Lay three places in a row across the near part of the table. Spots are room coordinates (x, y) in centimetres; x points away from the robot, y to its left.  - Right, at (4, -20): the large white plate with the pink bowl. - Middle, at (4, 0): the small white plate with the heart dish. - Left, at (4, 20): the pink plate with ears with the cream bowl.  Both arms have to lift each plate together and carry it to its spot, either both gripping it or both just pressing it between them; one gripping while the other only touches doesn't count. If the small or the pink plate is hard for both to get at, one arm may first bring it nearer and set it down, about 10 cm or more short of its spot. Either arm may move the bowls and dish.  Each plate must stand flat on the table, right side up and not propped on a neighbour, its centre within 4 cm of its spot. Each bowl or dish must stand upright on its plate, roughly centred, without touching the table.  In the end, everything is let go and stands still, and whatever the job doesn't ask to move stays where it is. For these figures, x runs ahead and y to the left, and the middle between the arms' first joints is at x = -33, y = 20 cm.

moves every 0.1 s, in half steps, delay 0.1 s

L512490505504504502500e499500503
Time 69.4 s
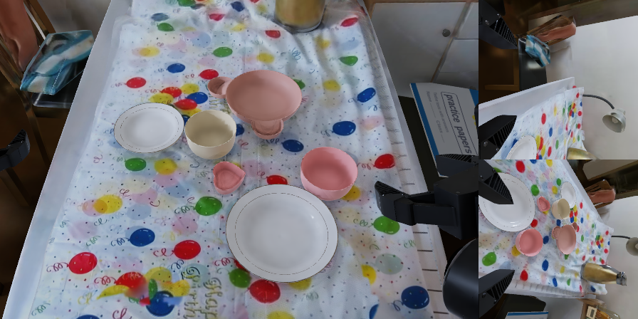C551 R555616341466557574591499542094e557628239 L389646394510524596599502489094e380647252

L543464515512512509500e496498514
L591428527522524519500e492494530
L641398526533538530500e486492545
L686384512541550539500e482488554
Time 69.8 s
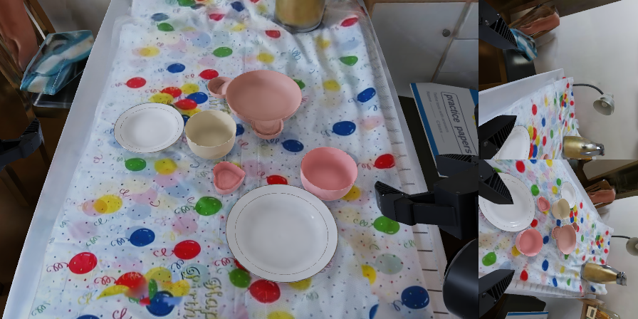C551 R555616341466557574591499542094e557628239 L405633398523512597595519475094e379646257

L721388485546560550500e482484561
L749408449550568559500e479478565
L758446407551572565500e477474566
L747496372550574573500e475470562
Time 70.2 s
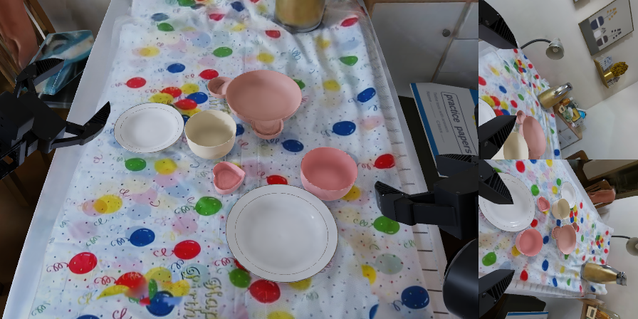C551 R555616341466557574591499542094e557628239 L453614388563498577559566453094e374642268

L715552348546574577500e474468560
L669600340543570579500e473466554
L617632349537562578500e476468548
L566644369531554572500e479470540
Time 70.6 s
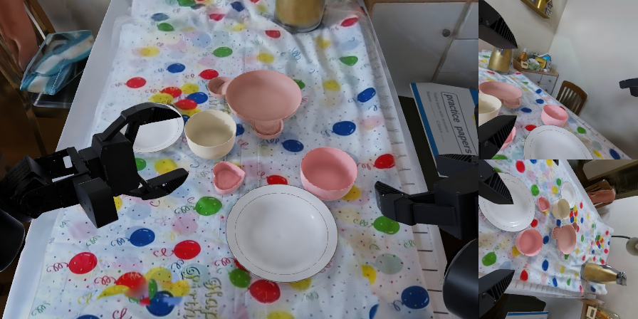C551 R555616341466557574591499542094e557628239 L489631357588524541490594466094e370636279

L526636396528544562500e481474531
L501612428520532548500e485478522
L495568459511520528500e492486514
L497526486504508511500e497494506
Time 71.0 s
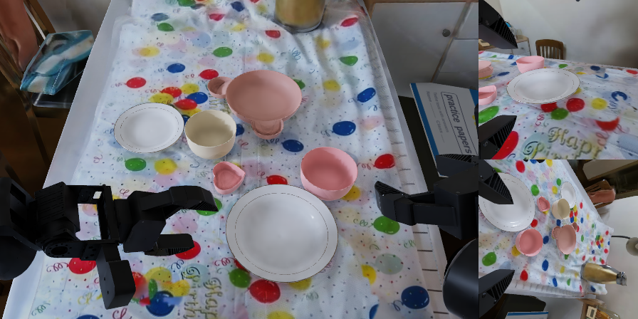C551 R555616341466557574591499542094e557628239 L492653341584549525453587488094e367632284

L499508498
hold
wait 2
R504504500501500497500e501500497
R514516501499504489500e498500488
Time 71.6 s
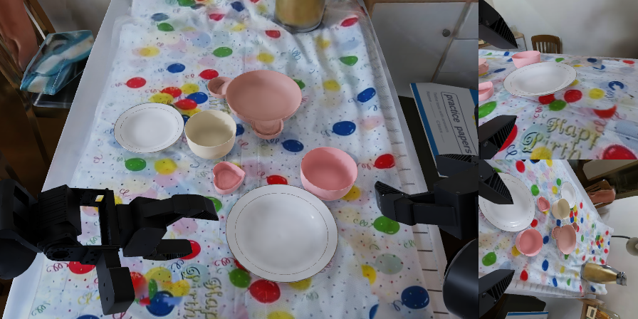C551 R555616341466557574590498543094e557628239 L491654340583550525451587488094e366631284

R531534501497506479500e496500477
R540546502496506465500e493500463
R549556497496508456500e490498450
R550560495496504449500e489494440
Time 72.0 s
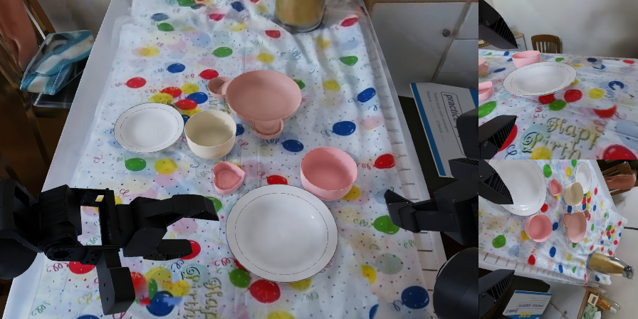C551 R565623342486564576590476537094e556627232 L491654340583550525451587488094e366631284

R545560491496500445500e488490431
R539558487498496439500e485484426
R522552485499490436500e485478421
R502550483499482436500e485470421
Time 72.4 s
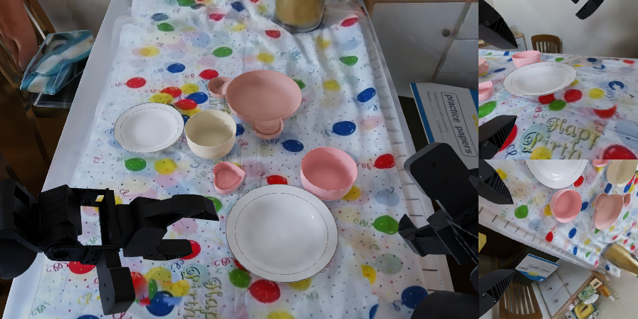C551 R574632341514563576569439538094e553624218 L491654340583550525451587488094e367631284

R476546482498474439500e485464421
R450546477498468444500e483458422
R426546475499460450500e483452425
R406552468498456460500e485446428
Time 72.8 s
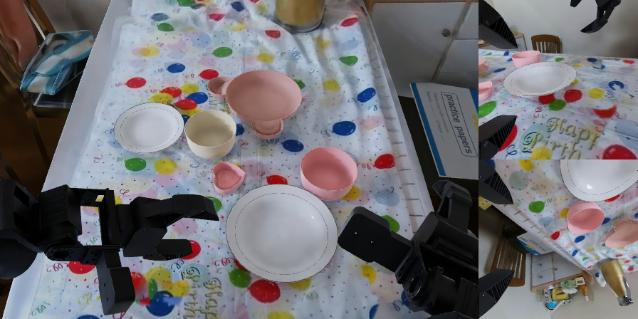C551 R568638338523554581533417546094e551618205 L491654340583550525451587488094e367631284

R394556459497454467500e484444435
R387554451497454474500e484444443
R390554443496458481500e486446451
R397546444498462488500e489450460
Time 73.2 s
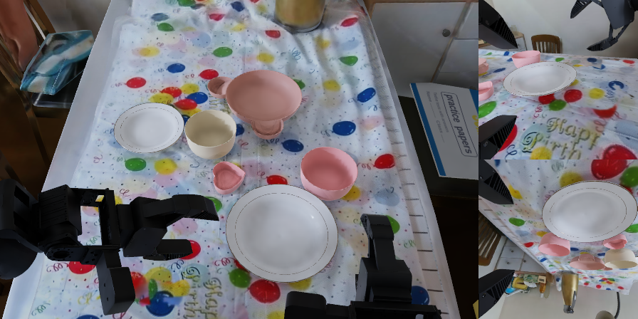C551 R544648330505549587492414550094e548606192 L491654340583550525451587488094e367631284

R412540446496468493500e490460471
R434530457495476496500e493470479
R461518472496486498500e496482489
R484506488e497492495
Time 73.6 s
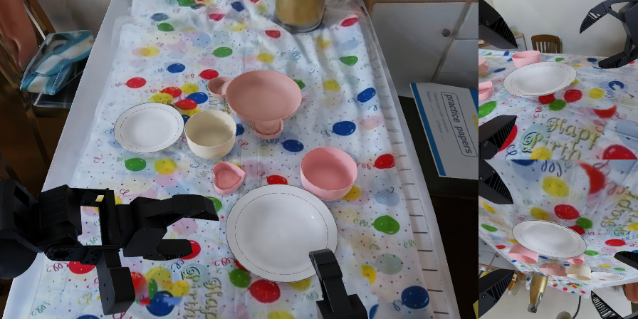C551 R531654322492551586480415549094e546600187 L491654340583550525451587488094e367631284

R495502496
hold
hold
hold
R499512498500500500460 L498512501500500500460
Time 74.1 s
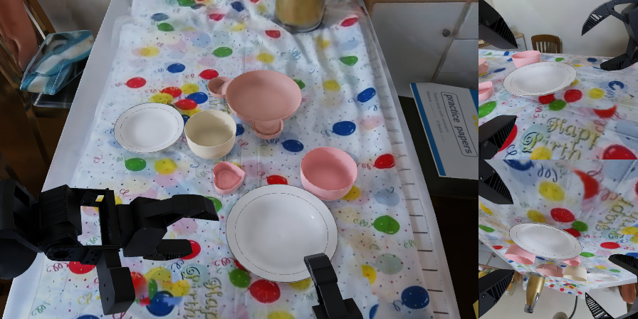C551 R530655321491551585480415549094e546600187 L491654340583550525451587488094e367631284

R500522500500500500460 L499524503500500500460
R503528501498502501460 L498530501500500500460
R503520501501500502460 L499524498499500498460
R503516505501500502464 L505520497499500498463
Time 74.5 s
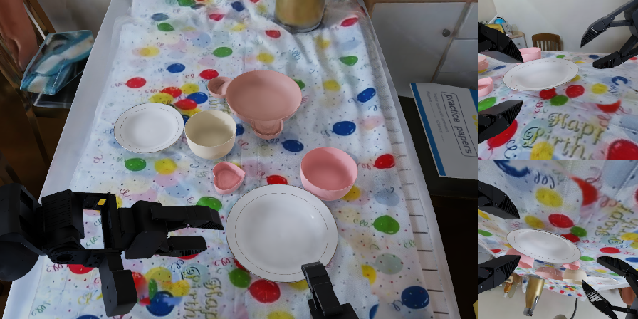C551 R530659321491551585480415549048e546601187 L491659341583550526452587488049e367632284

R502518508500500500474 L507520501500500500473
R500516512500500500486 L511518499498500501485
R499516510500500500495 L509516500498500501495
R500514509 L507514501
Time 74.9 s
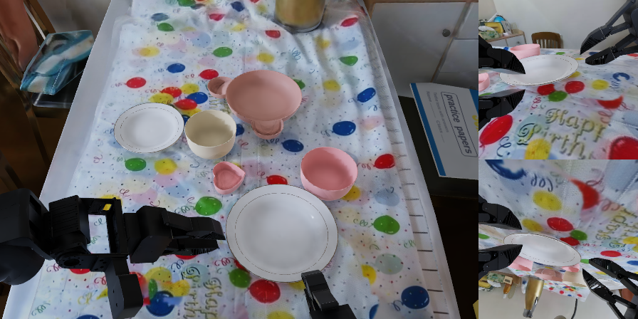C551 R530662322491551585480415549023e546603189 L493662341583550526451586488023e368632284

R500514509 L506514503
R502508508 L505508502
R500506509 L507506501
R500506509 L509504500
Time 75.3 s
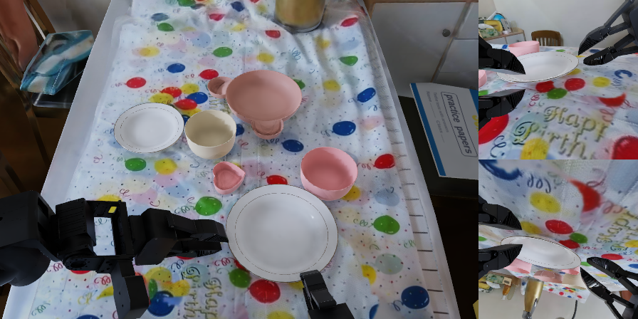C551 R530664323491551585480415549023e546605190 L494664342583550526451586488023e370633284

R499506510 L509504500
R500504509 L508504502
R500504509 L506504503
R500504509 L507504501
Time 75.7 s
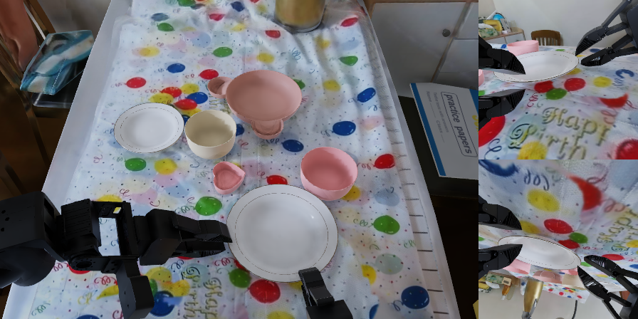C551 R529665325491551585480415549023e547607192 L496665343583550526451586487023e371633285

R500504509 L507502501
R500504509 L507502501
R502506508 L507502501
R502506508 L507504501
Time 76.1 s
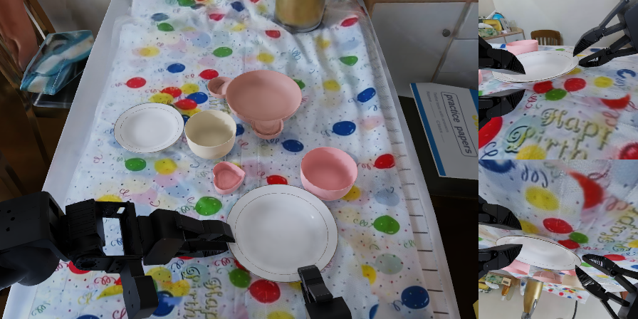C551 R529666326491551585480415549023e547609193 L497666343583550526451586488023e373633285

R500504509 L507504501
R500504509 L507504501
R500504509 L507504501
R502504508 L505502502
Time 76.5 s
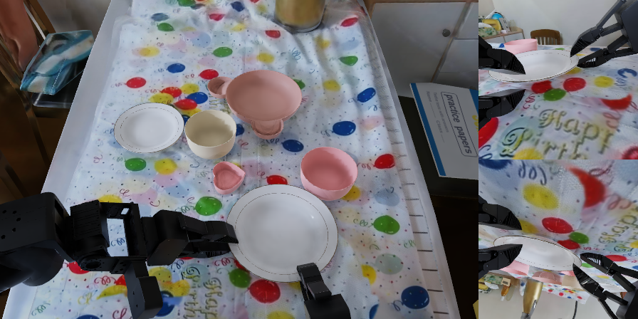C551 R529666327491551585480415549023e547610194 L498667343583550526451586488023e374633285

R500502504
hold
hold
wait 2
R501500502499500498477 L500498500500502500477
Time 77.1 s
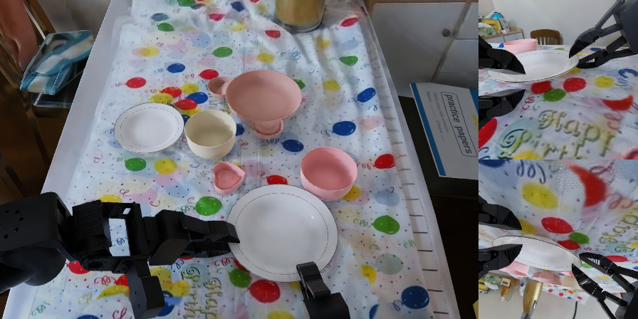C551 R529667328491551585480415549023e547610194 L498667343583550526451586488023e374633286

R503498501499500498477 L500498500500502500477
R501496502500500500485 L501498502500500500485
hold
R499502498 L500498500
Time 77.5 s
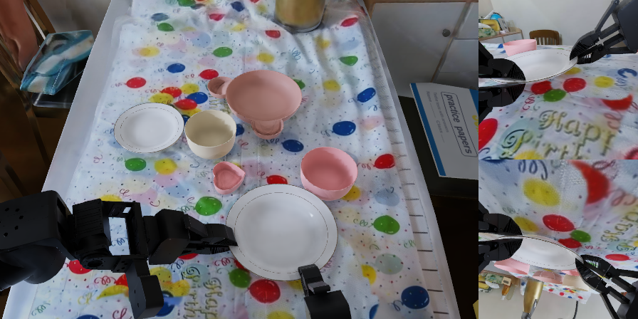C551 R529666329491551586480415549003e547610195 L499667343583550525451586488003e374633286

hold
R499488494 L500484496
R499472489 L500468491
R498448485 L500444488
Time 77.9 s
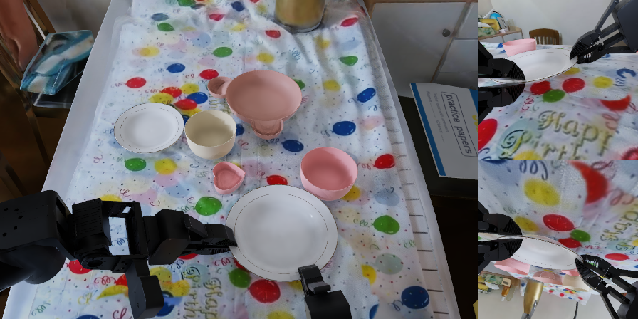C551 R529664328491552585480415550003e548609194 L498665342582551525450586488003e374633286

R498434485 L500428488
R500456491 L502450495
R498482497 L500476500
R499498498 L500492500
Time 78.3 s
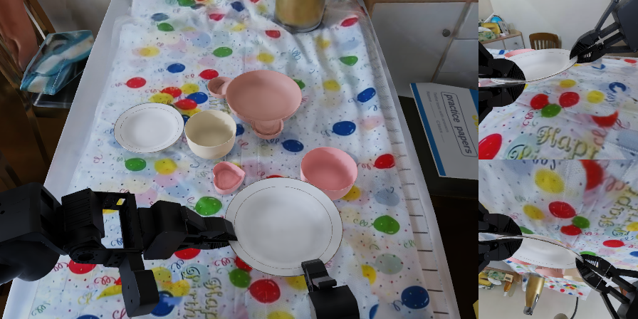C551 R529656326491552585480415549003e548605191 L498657340582551525451586488003e373633286

L501492502
L501492502
L501492502
L501492502
L499492503
L499492503
L499494503
L499494503
L499494503
L499494503
L499494503
L499494503
L501496502
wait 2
R507502489 L509498492
R514502480 L516498484
R518504476500502500498 L521500481499502498498
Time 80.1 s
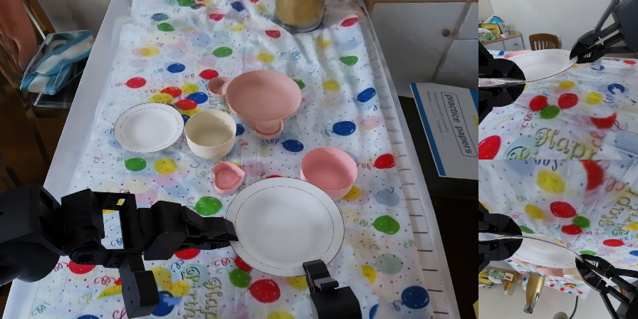C551 R531655324491551586480415549003e547603189 L500656339583550525451586488003e373633285

R520506475 L523500480
R518506478 L519500485
R520506482497504499497 L522502485
R522506483 L525500488502502499498
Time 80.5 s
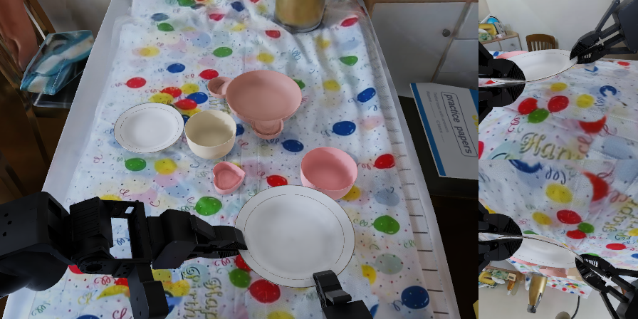C551 R534655321492551586480415549003e546599186 L503657336583550524451586488003e376634285

R527506482 L529502486
R527506482500502500497 L529502486
R527506482 L529502486500504500498e515494514
R526506481498504501497 L531504485e516492516
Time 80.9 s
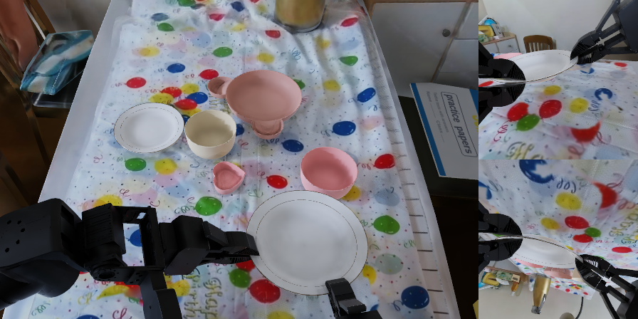C551 R538656318493551586481415549003e545595184 L508657333584550523451587489003e379635285

R525504483 L527500487
R526506490 L527502491
R529506495499502498497 L530504497500504500498
R530508497 L531504498
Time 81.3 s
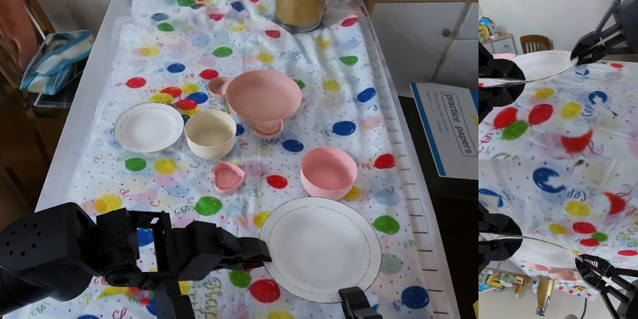C551 R544657315495551586483415550003e545593183 L514658331584550521451587490003e383634287

R530506497500504500497 L531504498
R532508496 L533504497500502500498e522486522
R530506497 L531504498e521484525
R527504499 L529502498502504499498
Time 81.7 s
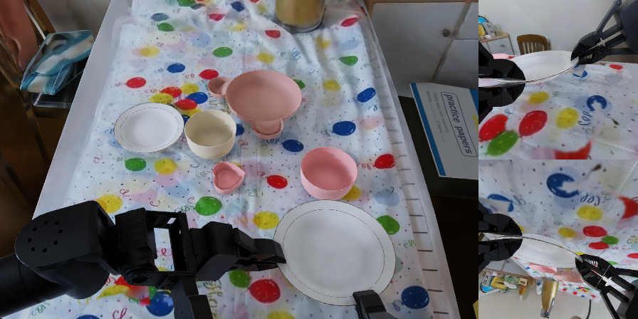C551 R549658314496551586484415550003e546592184 L519659331584550520451586490003e387633289

R522508499499502498497 L523506501
R520512503 L520510503
R516512505 L518510504
R516512505 L516508505e513486518
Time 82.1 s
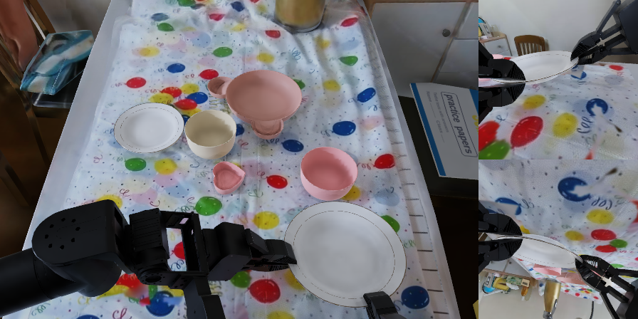C551 R553659315497551586484415550004e547592185 L523660332585550519451587491003e390631292

R514510504500502500497 L515508503501502502498e510482522
R511508503 L512504505
R508510502 L508506502
R504512502 L505510502
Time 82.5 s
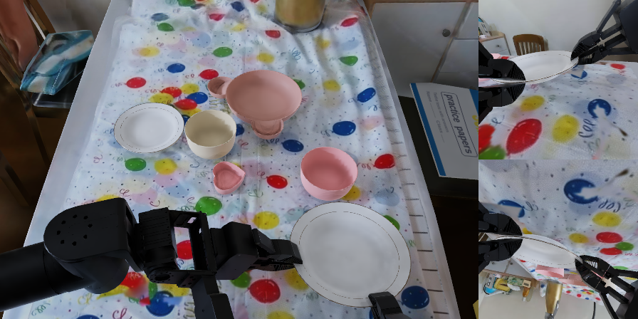C551 R555661315497551586484415550004e548593186 L525662332584550519450586491003e392630294

R504512502 L504510500
R504510502 L504510500
R503510501 L504510500e500490512
R503510501 L503510498e498488513
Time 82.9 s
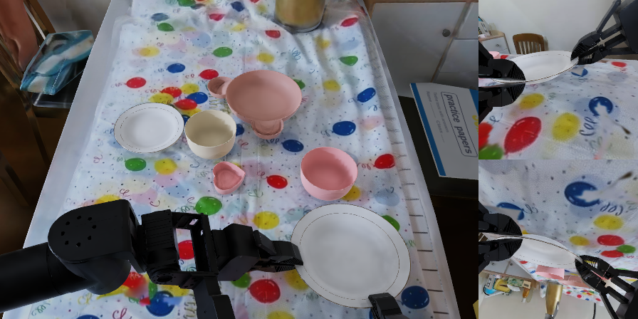C551 R556663315498551586484415550004e549594186 L526664332584550519451587491003e392629295

R501508502 L501508502
R502508503 L503508501
R501510502 L503508501
R501510502 L503508501
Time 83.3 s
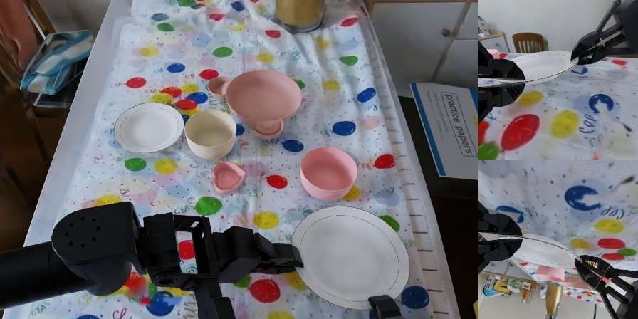C551 R556664315497551586484415550004e549595187 L526665332584550519451586491003e392628296

R503510501 L503508501
R504508502 L503508501
R503510501 L502510499e500490509
R502512499 L502512499e500490512
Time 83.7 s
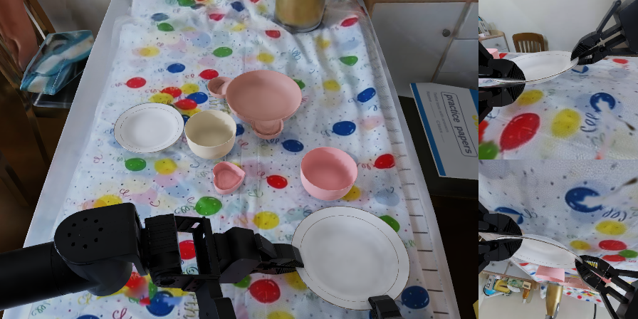C551 R556665315498551586484415550004e549595187 L527666333585550519451587492003e393628296

R500510500 L501510497
R499510498 L501508497
R499508498 L501508497
R499508498 L500508496
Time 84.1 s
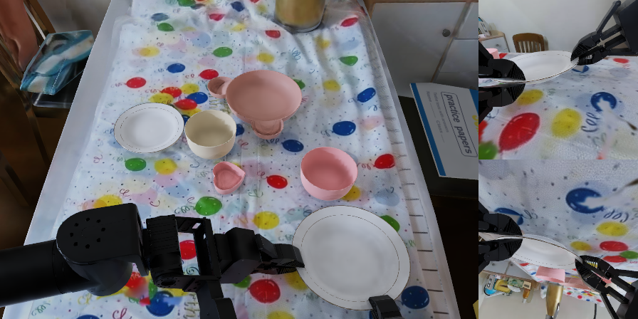C551 R556666316498550586484415549004e549596187 L527666333585550519451587492003e393627297

R499508498 L500508496
R499508498 L500508496
R499508498 L500508496
R499508498 L500508496
R499508498 L500506496
R499506498 L501506497
R499506498497500499519 L499504498498502501520
R499504498497500499519 L499502498498502501520
R504482491501502502516 L486484499500500500516
R510464481503502501506 L473470497500500500507
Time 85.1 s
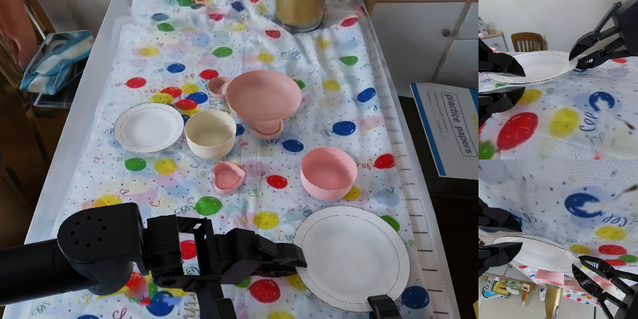C551 R556666315497552585484415551018e549595187 L527666332585550518451587492017e392627297

R514450488 L469456502
R513444499 L472450504
R514428524 L476436511
R515418542 L479430512
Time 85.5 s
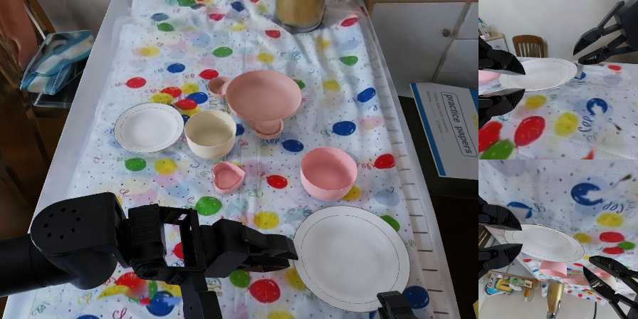C551 R558657313498552585485415551021e548590184 L522658332585550518451587491021e387626298

R508444535 L488454511
R504478516 L495484507e493488511
R505494504 L495502503e493490508
R505494504 L495502503
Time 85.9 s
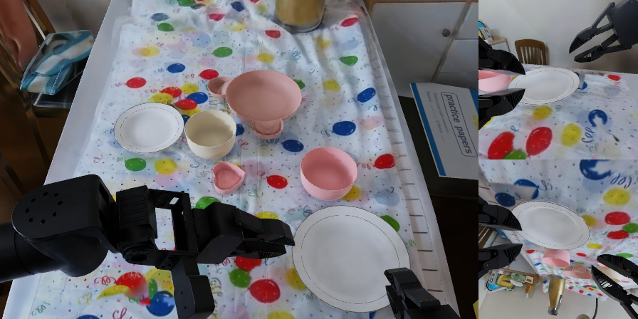C551 R559649317498552586484415551021e550589185 L520650333585550518451587492021e385623300

R504496502 L497502502
R502496503 L497504502
R502496503 L497504502
R502496503 L497504502
R502496503 L497504502
R502496503 L497504502
R502498503 L497502502
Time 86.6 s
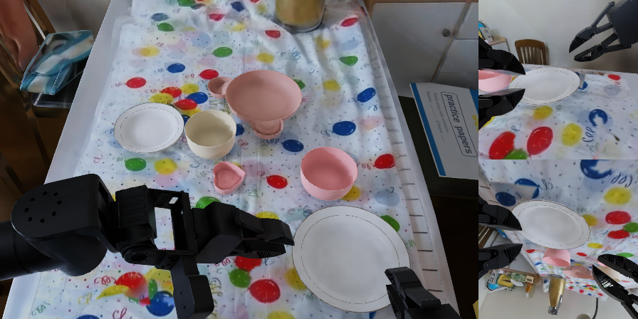C551 R559649318498551586484415550021e550589185 L520650333585550518451587492021e384623301

hold
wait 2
L472514536501494502500e486498499
L394544629499478510500e447486500
L281566734497460515500e402470498
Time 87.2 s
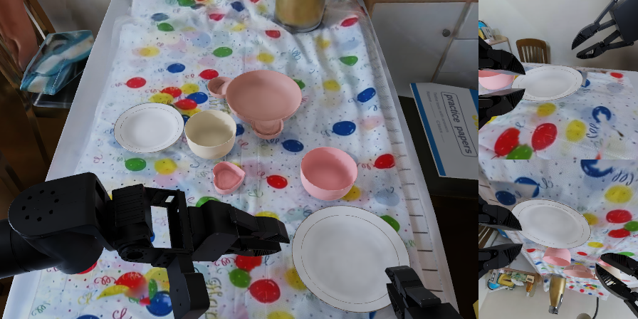C551 R559649318498551586484415550021e550589185 L515652338584551520450586490021e381622300

L334540674500470512500e429476496
L284524680499464510500e422468492
L216506688497460506500e400456481
L258506665500460509500e422464484
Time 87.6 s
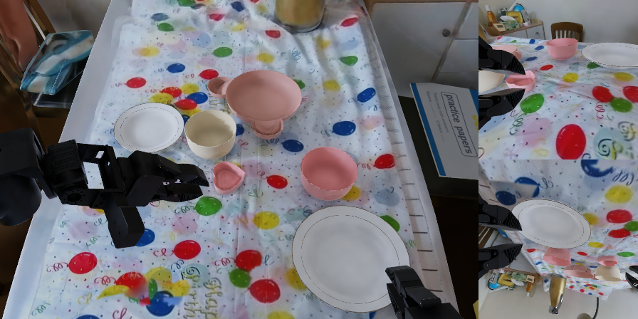C551 R559649318498551586484415550021e550589185 L462662383569559541447581473021e364616299

L315480603504472502500e443470484
L362480560502482499500e457476485
L383488557502482503500e468482488
L484492509
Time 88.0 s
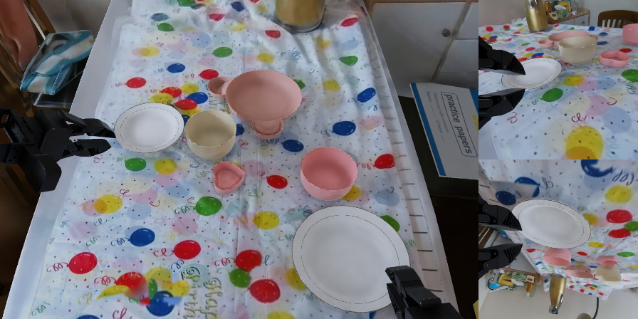C551 R559649318498551586484415550021e550589185 L432658398561559552451580466021e352610296

L508498498
hold
hold
R503500505499502503500e504502502
R509498520499508507500e509518511
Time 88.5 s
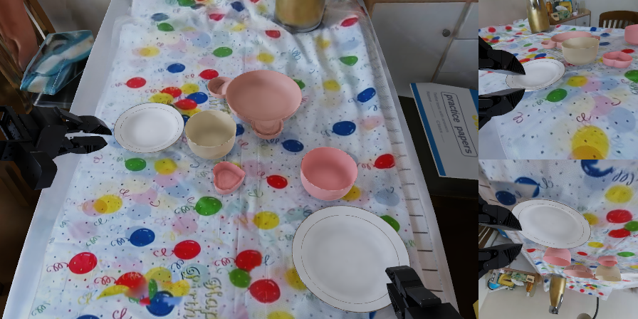C551 R559649318498551586485415550021e551590187 L433658398562559552450580467021e352610296

R516500541502514515500e514538524
R520502560504520523500e522554538
R524506574502524531500e526566554
R516512585498524538500e530572568
